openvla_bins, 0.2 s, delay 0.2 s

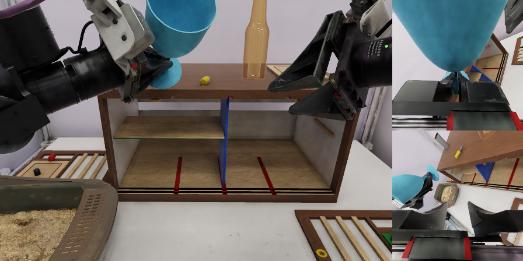R 138 -55 397, -63 -4 78, 68 46 57, 56. L -53 -116 434, 83 -42 38, 48 87 -9, 8. Camera 425, 0 -92 -40

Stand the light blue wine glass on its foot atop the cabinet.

135 129 133 145 151 118 138 121 128 131 107 122 110 0
